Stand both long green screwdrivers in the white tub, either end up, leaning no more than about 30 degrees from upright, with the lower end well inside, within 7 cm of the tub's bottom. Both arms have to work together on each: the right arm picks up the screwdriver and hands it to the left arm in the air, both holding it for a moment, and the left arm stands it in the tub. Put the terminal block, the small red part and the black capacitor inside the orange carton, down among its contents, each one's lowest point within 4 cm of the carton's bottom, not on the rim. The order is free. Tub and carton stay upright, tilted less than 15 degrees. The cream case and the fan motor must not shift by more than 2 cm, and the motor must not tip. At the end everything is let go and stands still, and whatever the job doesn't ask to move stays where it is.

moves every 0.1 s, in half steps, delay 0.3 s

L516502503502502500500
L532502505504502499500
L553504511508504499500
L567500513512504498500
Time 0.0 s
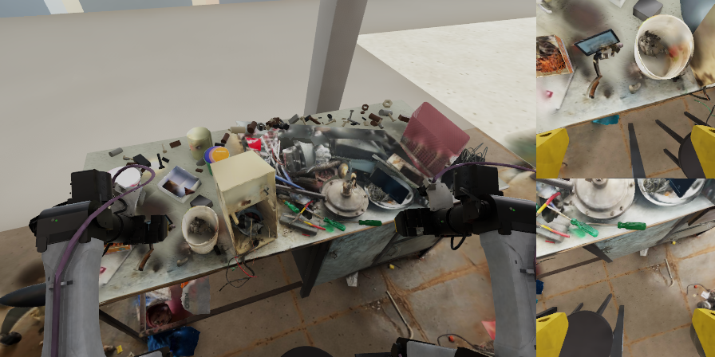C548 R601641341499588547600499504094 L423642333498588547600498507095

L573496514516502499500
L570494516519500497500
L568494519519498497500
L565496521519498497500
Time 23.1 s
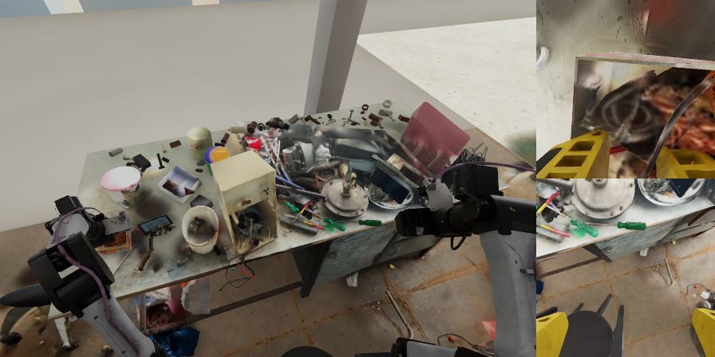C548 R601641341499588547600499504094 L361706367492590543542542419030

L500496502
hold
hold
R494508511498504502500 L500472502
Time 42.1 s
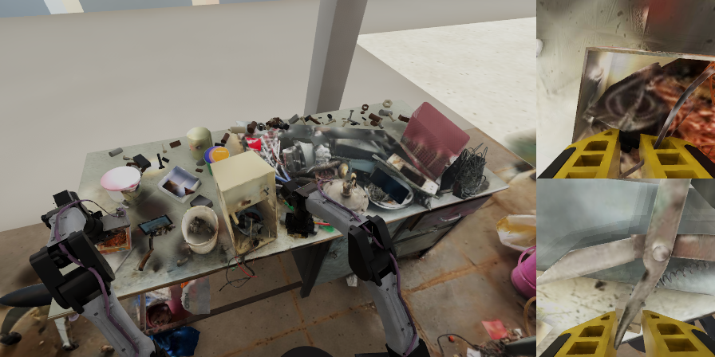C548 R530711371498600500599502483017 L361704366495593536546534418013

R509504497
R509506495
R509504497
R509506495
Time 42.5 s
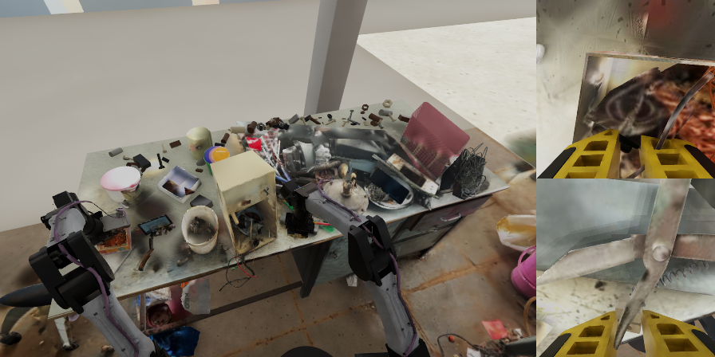C548 R530711371498600500599502483017 L362704367497593537546534418013

R509506497
R504502499501500496514
R500500500501500496510
R500500500500500498508
R498494502
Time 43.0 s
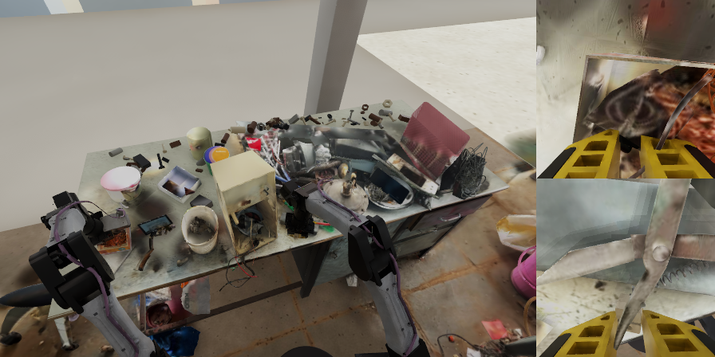C548 R530712371498600500599502483018 L362704367497593537546534418013

R493482503
R493472505
R493464507
R492456513
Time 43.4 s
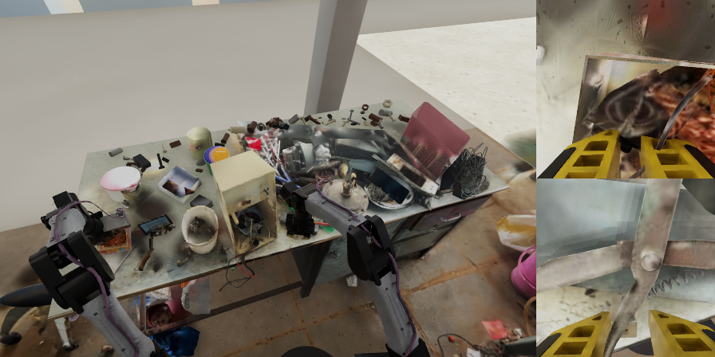C548 R532713371501600500599499483028 L362704367497593537546534418013

R492464511
R493474505
R494482499
R494484501
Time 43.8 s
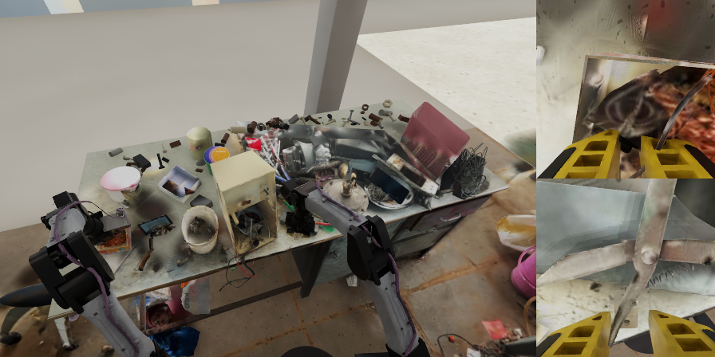C548 R531710371501600500599499483028 L362704367497593537546534418013

R493484503
R493484505
R493486505
R493488503
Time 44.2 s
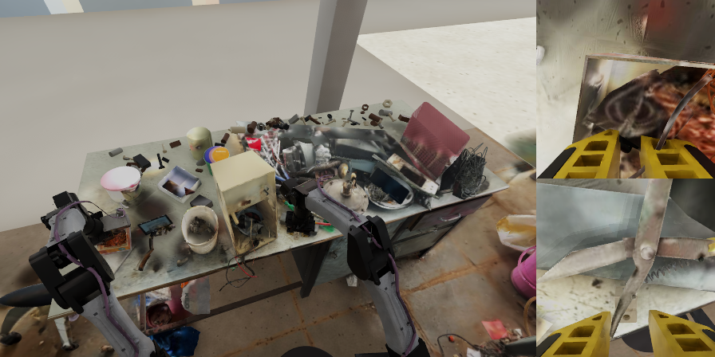C548 R532709371501600500599499484028 L362704367497593537546534418013

R494494501
R496496499
R496496499
hold
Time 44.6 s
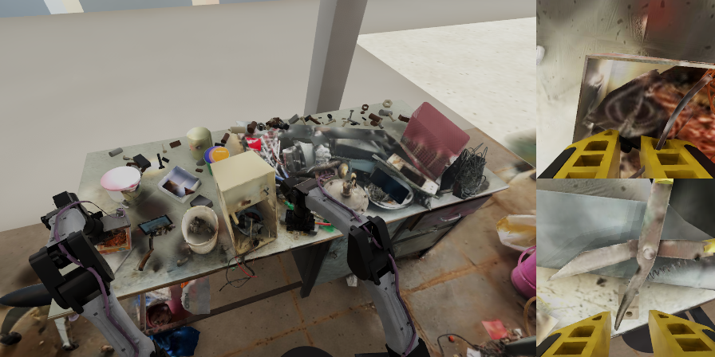C548 R531708372500600501599500484028 L362704367497593537546534418013

hold
hold
hold
R497500504499504506490
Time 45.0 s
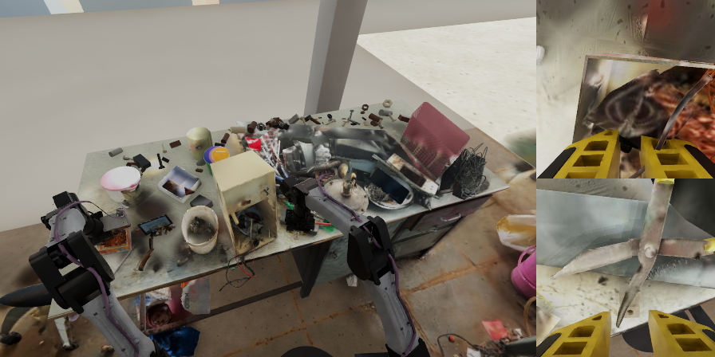C548 R531708372500600500599500484028 L362704367497593537546534418013

R495498507498508512490
R490498512498512522494
R488496520497516530500
R484496524497520530500
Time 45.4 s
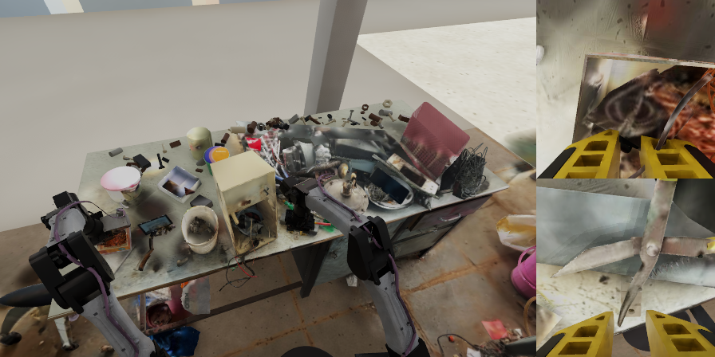C548 R530708372499600500599501483021 L362704367497593537546534418013

R478494521497522530500
R471494517496524526500
R467494515494524525500
R469494515494524523500
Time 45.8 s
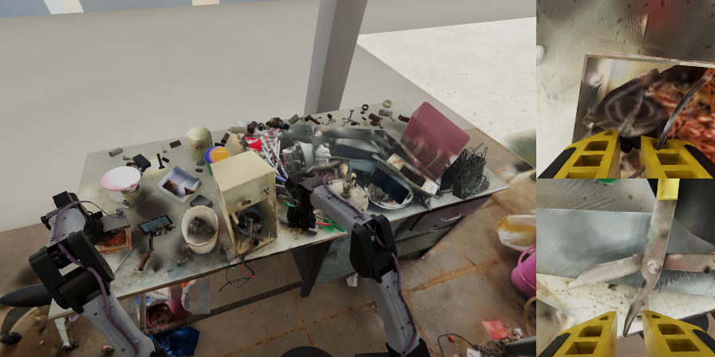C548 R529708374487599498596512476018 L362704367497593537546534418013

R473498518494522521500
R477500518495520517500
R476502520495518515500
R476502520497518516500
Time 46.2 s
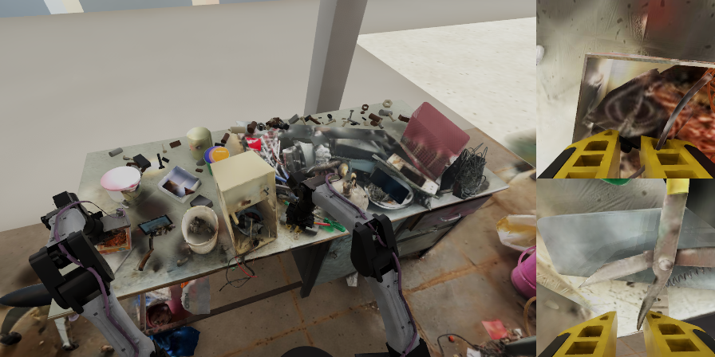C548 R526706375476597496591521464018 L362704367497593537546534418013

R479500519497518516500
R485502516498514512500
R490502512498510510500
R492504511501506506500
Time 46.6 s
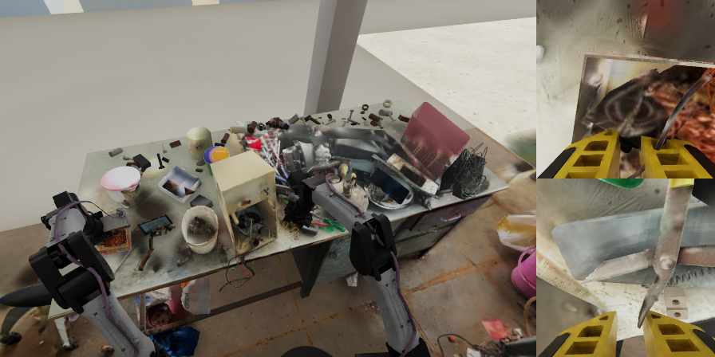C548 R523706377470595496586526457018 L362704367497593537546534418013

R494504509501504504500
R496504510
R496504510
R497506508
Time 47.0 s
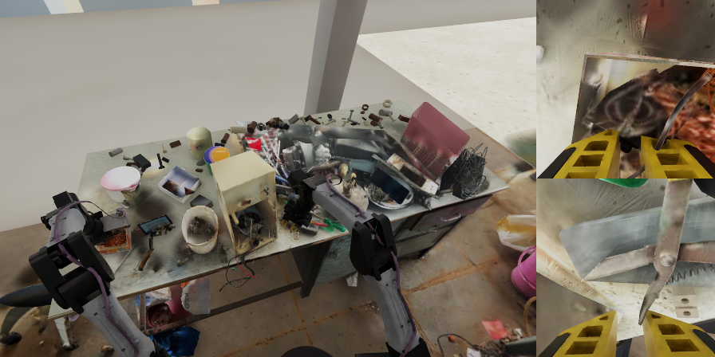C548 R522706377467594496584527453018 L362704367497593537546534418013

R499504506
R499502504
hold
hold
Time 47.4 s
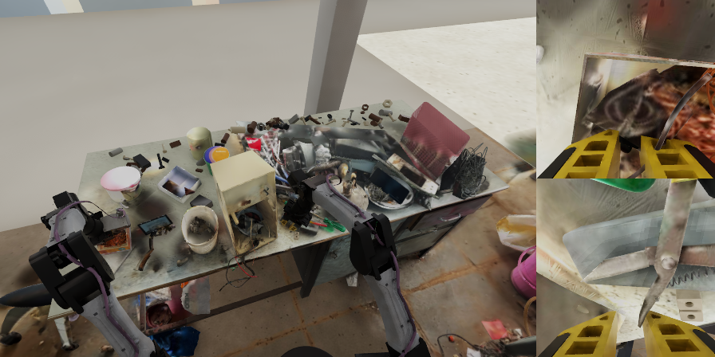C548 R521706378466594497584528453018 L362704367497593537546534418013

hold
hold
R504492499500500500513 L500498502500500502514
R508482499500500500513 L500498502500500502509
R516462499500500500509 L500498500500500500507
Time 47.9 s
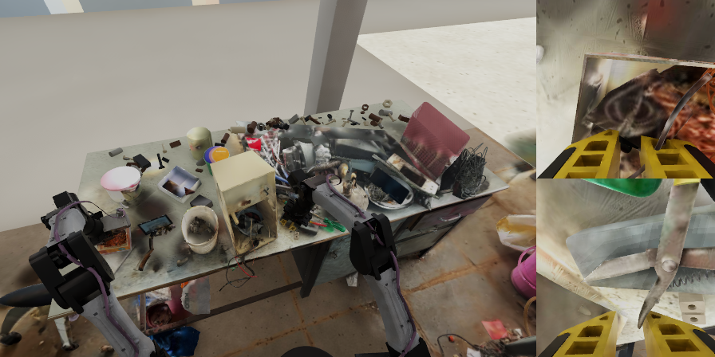C548 R521706378466594497583529453018 L362704367497593537546534418013

R520442499
R521438497 L500476502
R517440493 L500452502
R523446486498498498500 L512424502
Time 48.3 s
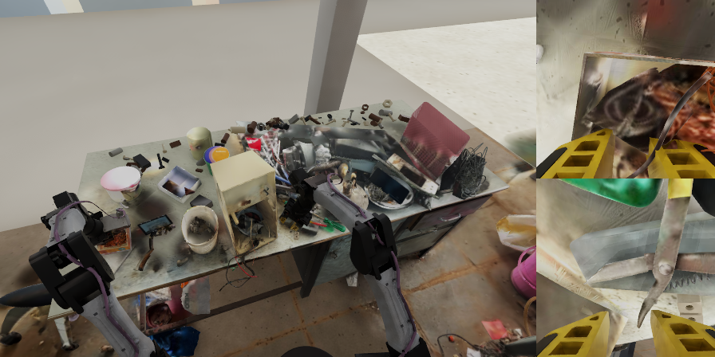C548 R522705379465594498583529452031 L362704367497593537546534418022

R527444484498500498500 L520404503504496501500
R531440487498502498500 L530400501504496499500
R537438488500506498500 L549404500505490497500
R540436491503510496500 L570414504507488495500
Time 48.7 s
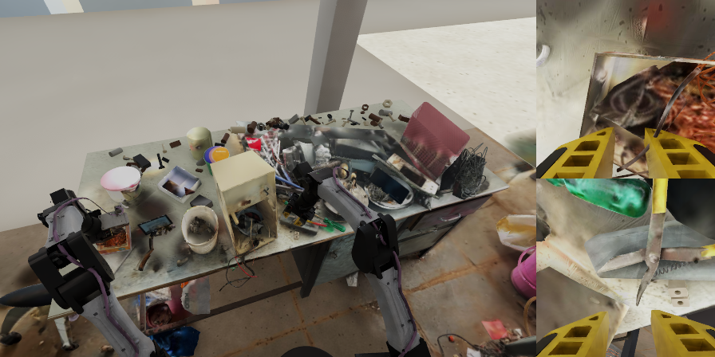C548 R525699380466594498582529451031 L362700366498593536546532418022

R541438487503514496500 L583428502505486493500
R543442485503516494500 L589442499504484490500
R545448485503516492500 L584448496504482488500
R545454487503518492500 L584454496504482488500
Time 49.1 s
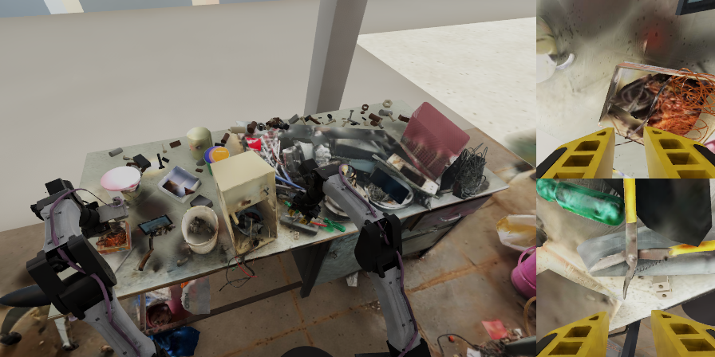C548 R530696380466594498580527447031 L368688366497593538549534420022

R537462488503514492500 L561462496504484490500
R536464490503514492500 L563460496505484493500
R538462492503514492500 L566460493506482491500
R542460491503516492500 L581458489504482490500
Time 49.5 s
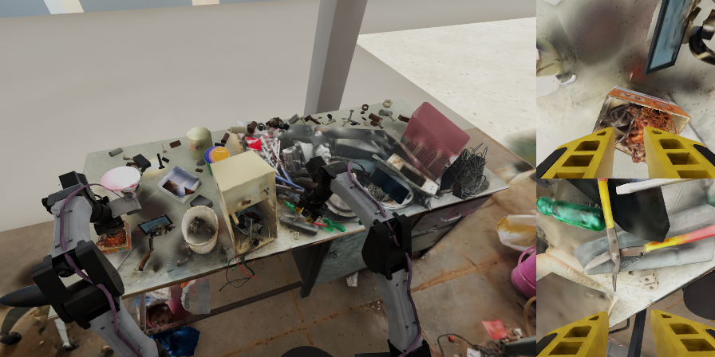C548 R535692380467595499576526440031 L382680365499592539555533423022

R538460490505512493500 L565460497505484493500
R538460490505514493500 L564462493505484493500
R540460491505514493500 L567468485506482491500
R544462491503516492500 L579468479504480490500
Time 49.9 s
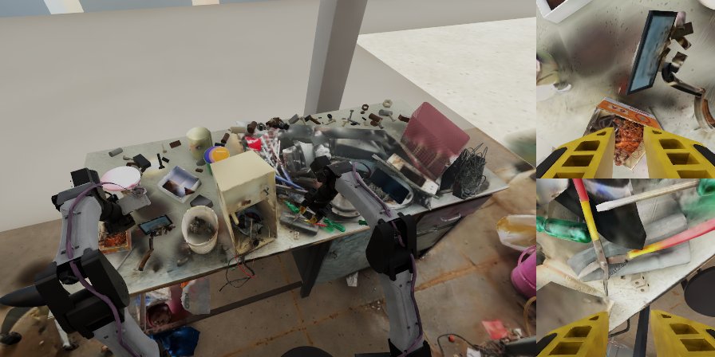C548 R539692380469595500572523435031 L392675364501592540560532427022

R538464492505514493500 L561470488505484493500
R540466492505514493500 L561466488507484493500
R542468491505514493500 L562472482505482493500
R548468492506516491500 L577474476504482490500
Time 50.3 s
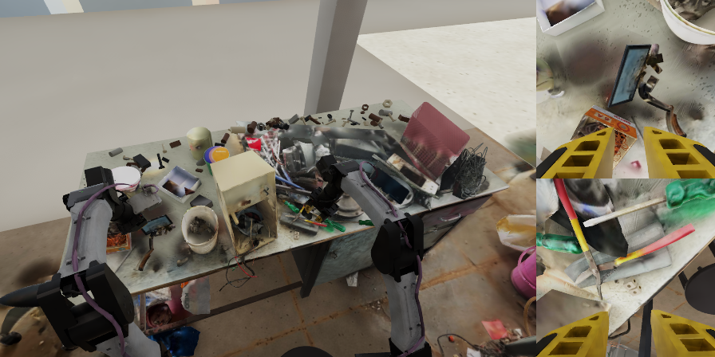C548 R544690380471596502568522430031 L403671361502591541566530431022

R540468492505514493500 L559474486505486493500
R541468495505514493500 L558474483505482493500
R541470495505514493500 L561478478505480493500
R550472494506516491500 L576478470504480490500
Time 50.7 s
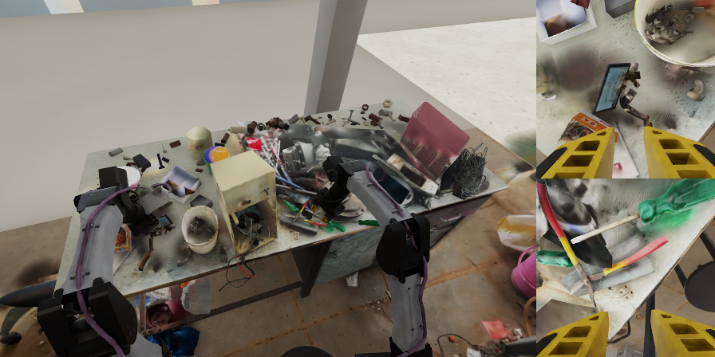C548 R549690379474596502563519425031 L414667358503590543570529435022

R542472493506512491500 L558478479505484493500
R547472496506514491506 L552476478505482493500
R551474496506516491506 L557484475505480493500
R552476494506516491500 L557490475503484492500
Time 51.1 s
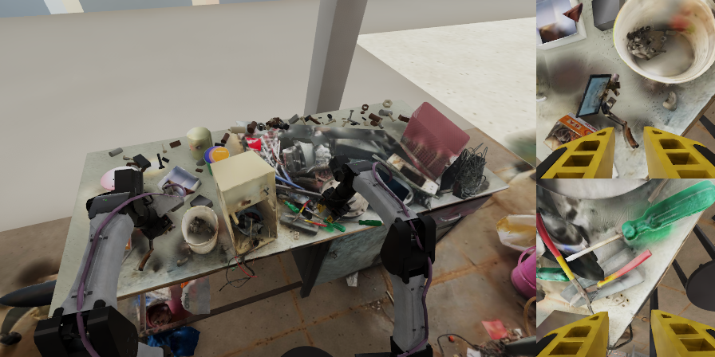C548 R555690380476597503558517420031 L425664354503590544574527439022

R560478496506520491500 L564484470506482491500
R563478496506520489500 L562478472506480491500
R553478497506516489500 L555484475505482493500
R561480498506520489500 L559484475505480493500
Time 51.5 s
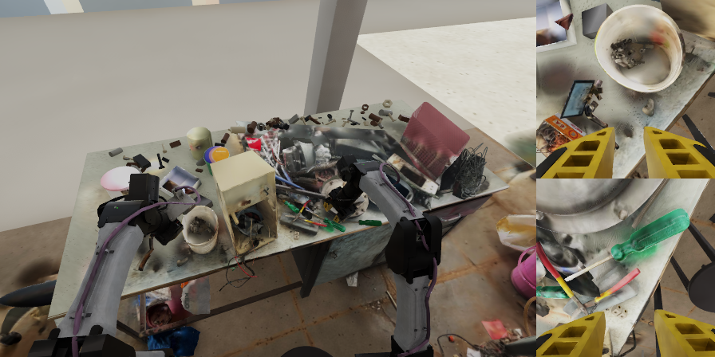C548 R561691381478597505552516416037 L434662349504589546578526443022

R569482499504522488500 L559488473505478493500
R579486499504524488500 L568490471506478491500
R587488500504526487500 L568490471506476491500
R585490498502526486500 L563490474506474491500
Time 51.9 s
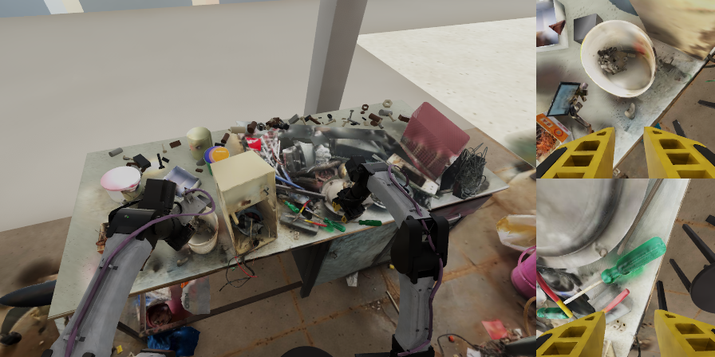C548 R569692381481598506544514411037 L445659344505588548582524448022

R579490499503526484500 L563490476506474491500
R577490499503526484500 L564496480506474491512
R577494499503526484500 L568500483508472491512
R578498497500526486500 L571504488508472489508
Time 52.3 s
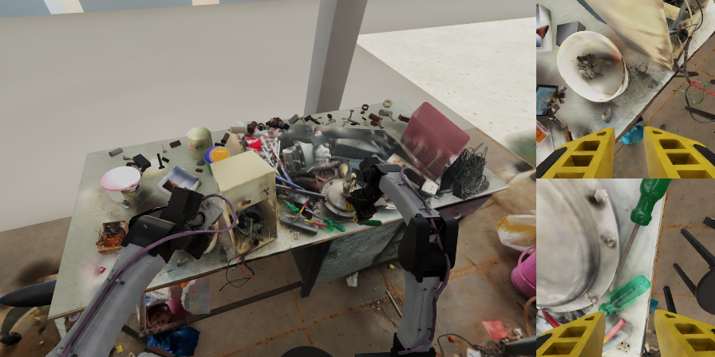C548 R582694383485599508531512406037 L458658339506587549585521452022

R578500497498528486500 L574508494508472489500
R570502495496526485500 L576516505508470489500
R563504496496524485500 L581522514508470489500
R547504498496518487500 L565516521510474491500
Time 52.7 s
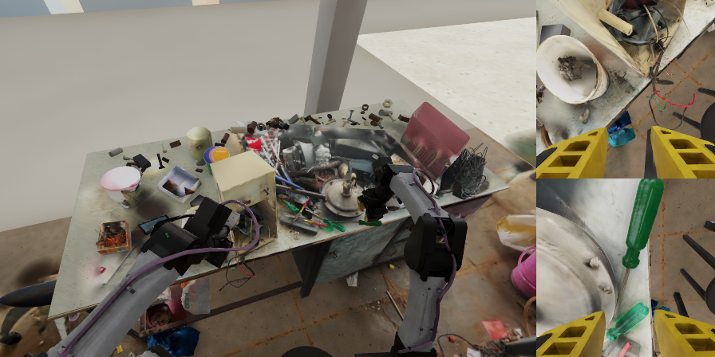C548 R593694385491599511519512403037 L470658333507586550589518457033

R543504499498518488500 L566514529514474490500
R540502501498518488500 L571512534516476489500
R544502501498518488500 L587516535516476487500
R536502500498514489500 L569506534514480486500
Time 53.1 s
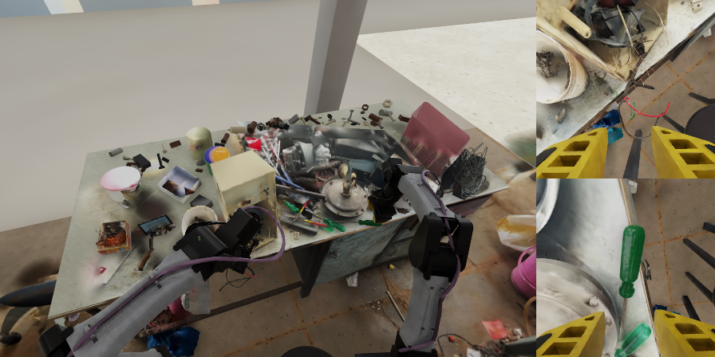C548 R602696385495599510507511401037 L481664332504587549592515464033

R531514499498510489500 L566508543516482487500
R525524498497508491500 L564512551516482487500
R522530500497508491500 L568516554516484487500
R517526493495506491500 L576526555514486488500
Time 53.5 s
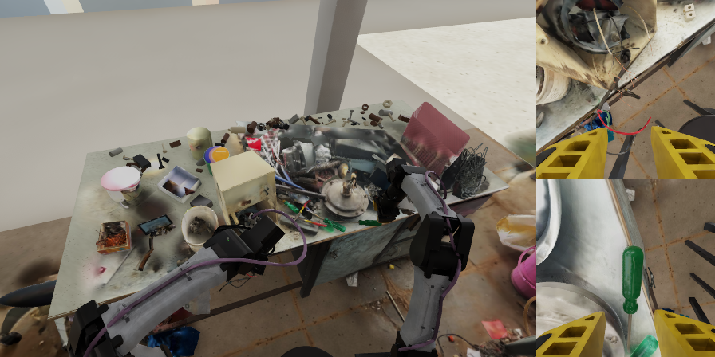C548 R606697385498599510500510401037 L491669333503587550595514471033

R514520490493504493500 L578526556514486486500
R510510488495502493500 L574518553516486487500
R510506488495502493500 L574524557516488487500
R510504488495502493500 L571528561516486489500
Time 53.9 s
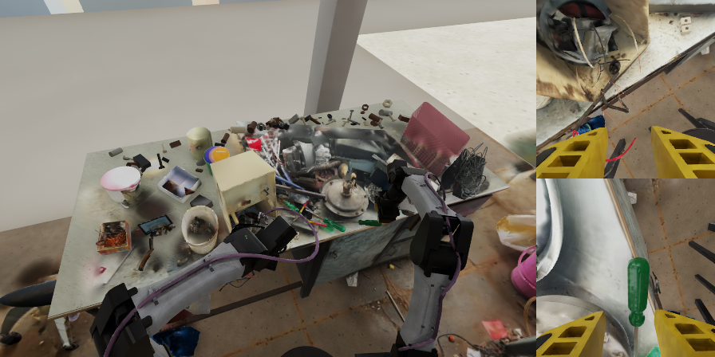C548 R608699387499599511497511401037 L499675339502586551597512477033

R508504487495502493500 L563524557514488488500
R508504487495500493500 L565528558514488488500
R506502489495500495500 L568530556514488488500
R503498494 L562522553514490490500
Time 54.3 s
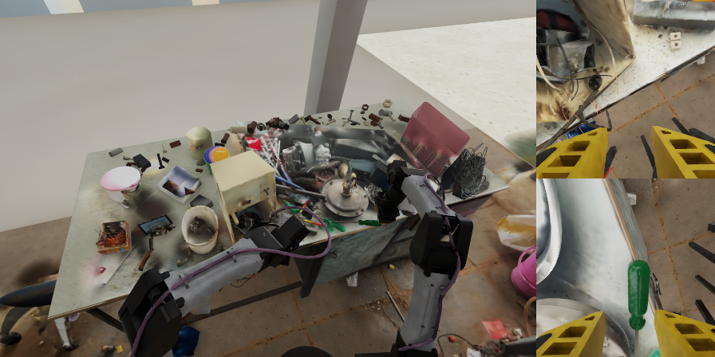C548 R609700387500599511497511401037 L508682345502585553598509481033

R501496496 L566530554514490490500
R498496498 L566534554514490490500
R498496500 L559526548513490492500
R498496502 L557530548512490492500
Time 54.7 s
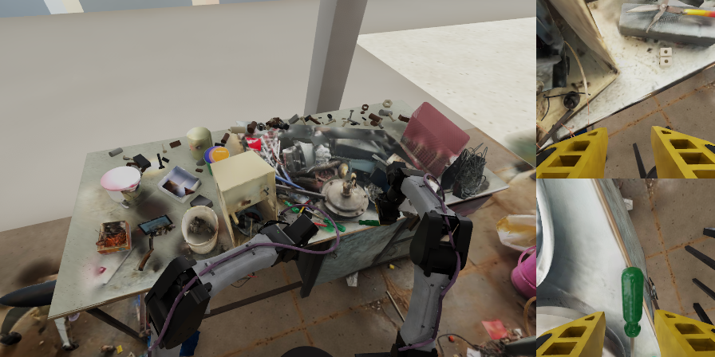C548 R610701386503600509496509400037 L515689351502584554599507485033

R498496502 L555528546512490492500
R497496504 L555526546512490492500
R497496504 L544528542511492494500
R499496504 L534526536511494496500
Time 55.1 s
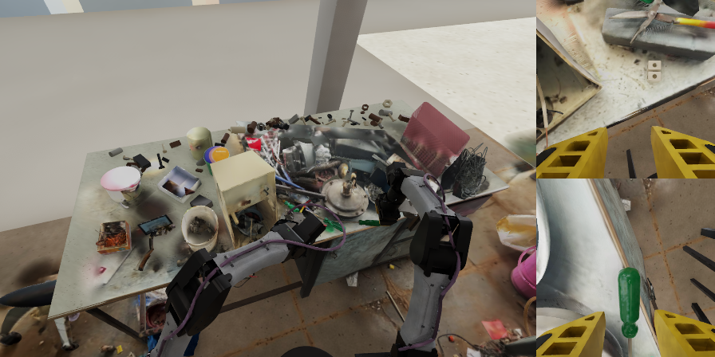C548 R610701385503600508496508400037 L522695357502583556599505488033

R499496504 L527522533511494496500
R499496504 L525516533511494496500
R499498504 L521514530509494495500
L519512530509494497500
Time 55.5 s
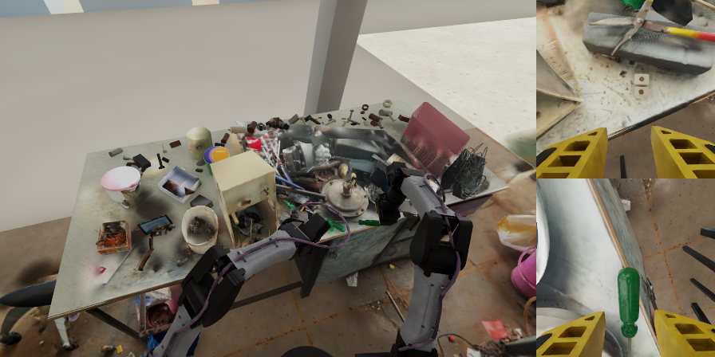C548 R610701385503600508496508400037 L527700361503583556599503490033

L519514530509494497500
L520516528509494497500
L516516525509496497500
L512512522509496497500
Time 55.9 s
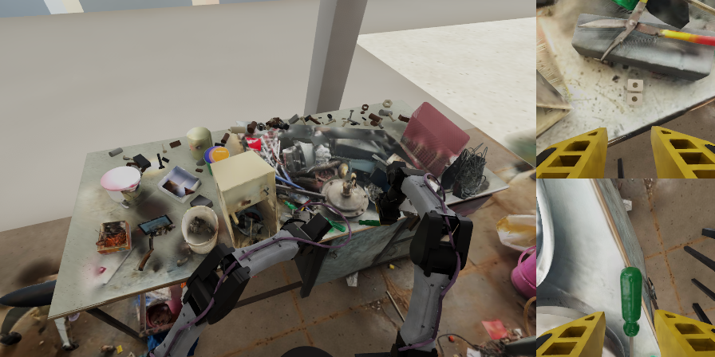C548 R610700385503600509496509400037 L529702363503582557600502491033

L510506522509496497500
L509504520508496499500
L507506519506496499500
L507506517506496499500
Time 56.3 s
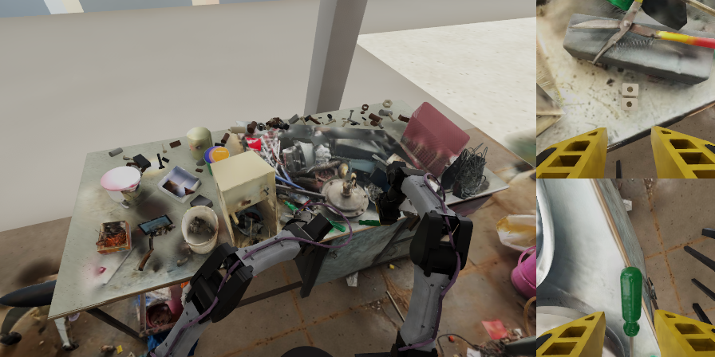C548 R610700385503600509496509400037 L530704364504582557600502491033

L507506517506496499500
L506506515506496499500
L502502512506496499500
L501496508
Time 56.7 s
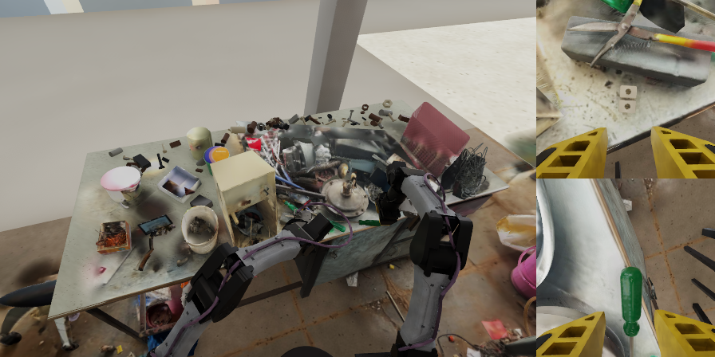C548 R610700385503600509496509400037 L531704365504581558600502491033

L501494506
L502496502
hold
hold
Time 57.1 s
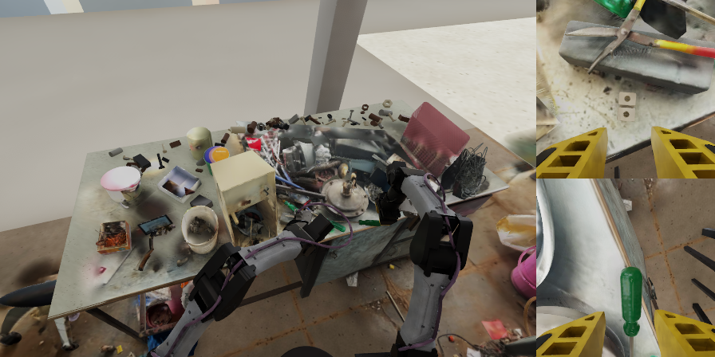C548 R610700385503600509496509400037 L531705366503580560600502492033

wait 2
R498506500 L498504500498504502500
R496512499 L497508504496506501500
R494522497500502500500 L496514510496512501500
R492532497 L498520514494516501500
R493544495500504500500 L502528514494518501500
R492544497 L504536511492516501500
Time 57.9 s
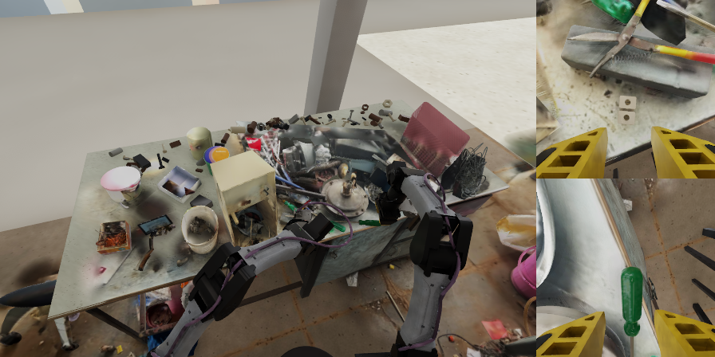C548 R610701386503600509496509401037 L531704367503579561600501493033

R494542501 L507538505491516503500
R493536503 L508534501494512501500
R493532505 L510524502496510499500
R494532501 L512514504498508498500
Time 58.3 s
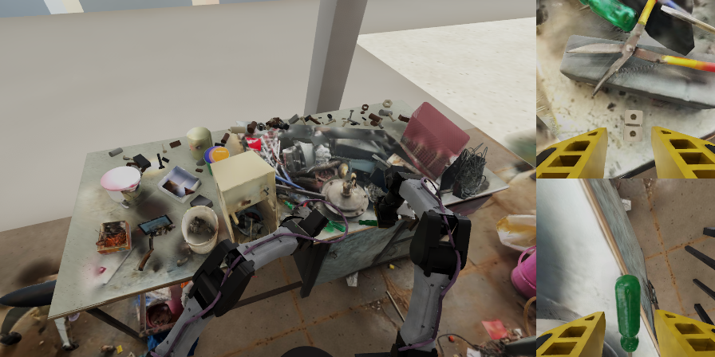C548 R610706385503600509495509401037 L530707371506580559599502489033

R494534499 L509514506498508500500
R493534495 L507518507496508499500
R493534495 L507518507496506499500
R493526495 L508512503496506499500
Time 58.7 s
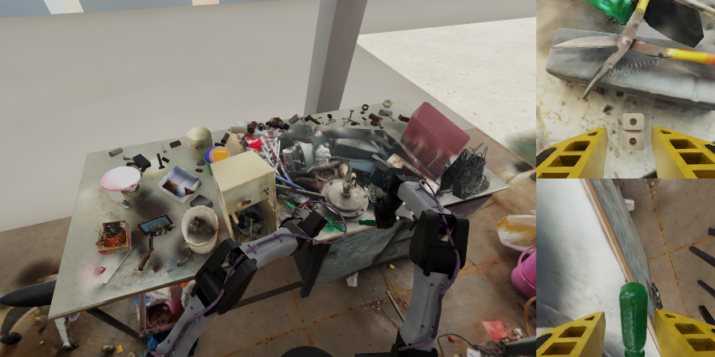C548 R610709386503599511494511401037 L530710371506581559599502487033

R495520495 L508508499498506500500
R493516493 L509504497498506498500
R493514493 L507502497498506498500
R493514491 L507504495498506500500
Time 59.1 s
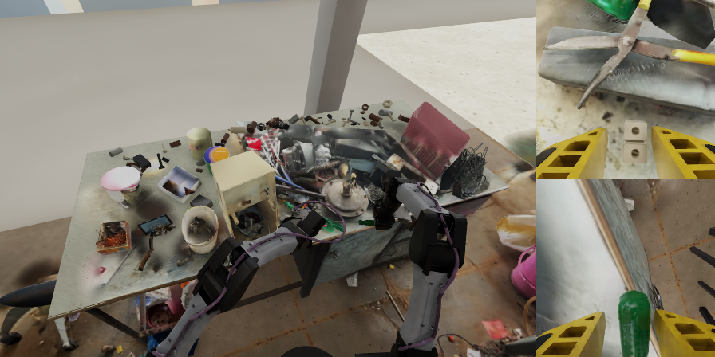C548 R610711387503599511494511401037 L530712373506581558599502487033

R493514491 L505504495496506499500
R493512491 L505504495496506499500
R494508497 L503504494
R496504499 L501504496
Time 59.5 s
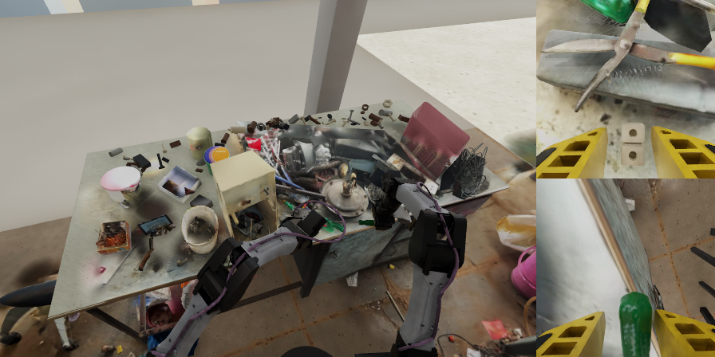C548 R610712386503599510494511401037 L530712373507581559599502486033

hold
hold
hold
hold
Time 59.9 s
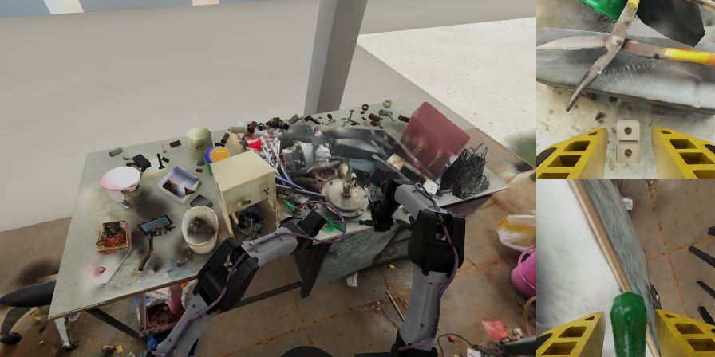C548 R609713386503599510495510401037 L531712372509581557599501484033

hold
hold
hold
hold
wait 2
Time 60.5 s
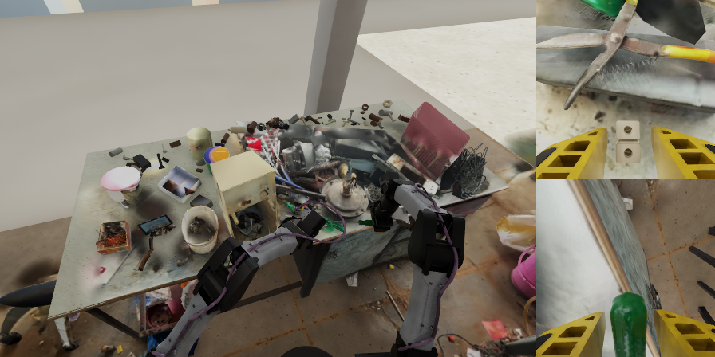C548 R609713386503599510495510401037 L531712372509582557599501484033

R502500500498500498473 L500498502502500500476
R502500500498500498473 L500498502502500500476
R502498500498500498485 L500496502502500500487
R502498500500500498489 L500496500500500500494
R502498500498500498488 L500496500500500500494
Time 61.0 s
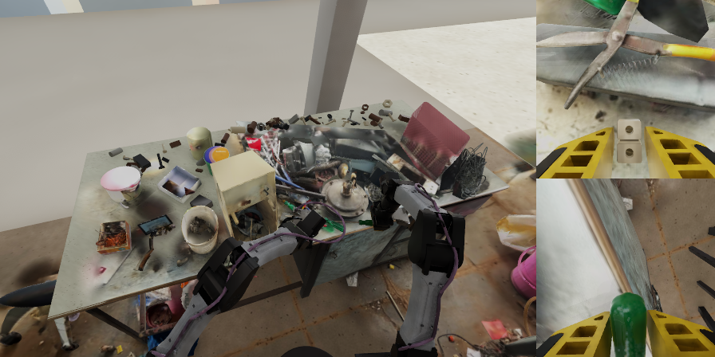C548 R609713386503599510495510401024 L531713372509582557599501484020

R502498500500500498488 L500496500500500500494
L497470495
L495442491500502502490
L480424474499508508490
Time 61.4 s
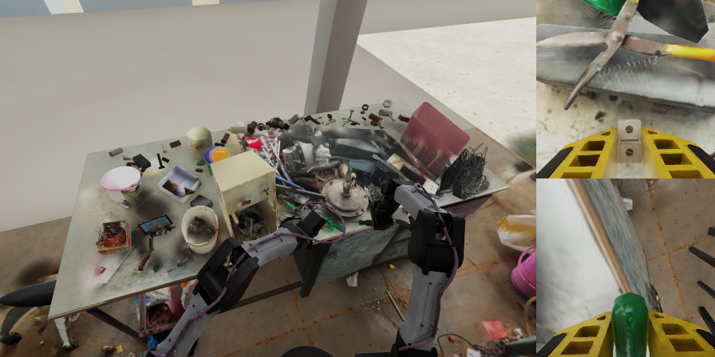C548 R609713386503599509495510401022 L531713372509582557599501484016

L467408458498516512490
L472410463501516508490
L465420454498520510490
L461438445496524513490
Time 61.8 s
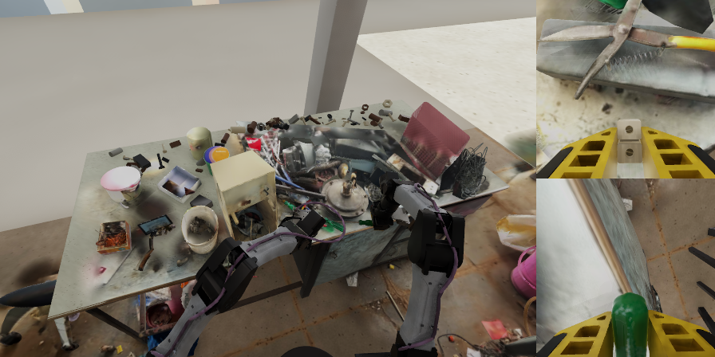C548 R609713386504599509495510401022 L529710370507583555598504482016

L462462447493522515490
L461458443493524515490
L461450443494526513490
L465454445494524513490
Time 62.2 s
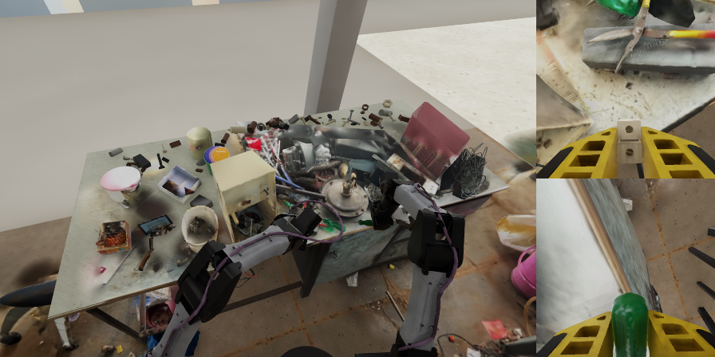C548 R609713386504599509495510401022 L521700363506584554596511473016

L463446441494526513490
L462446439494528513490
L460456438493526515490
R504498499 L453452439493528515490
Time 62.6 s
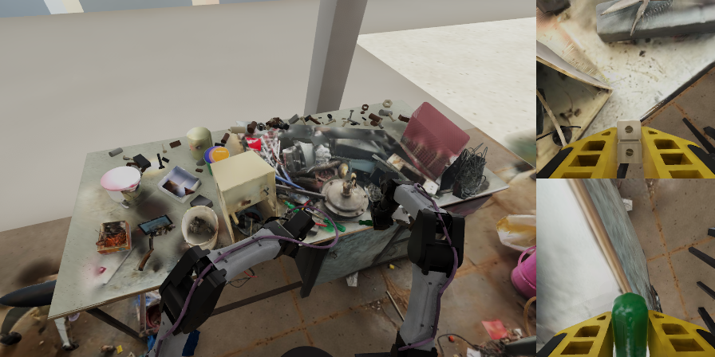C548 R609713386504599509495510401022 L516696357505586551592516464016

R508498499 L449452439491528515490
R508498499 L451458441491526515490
R514496498 L449454439491528517490
R518496499 L444456436491528517490
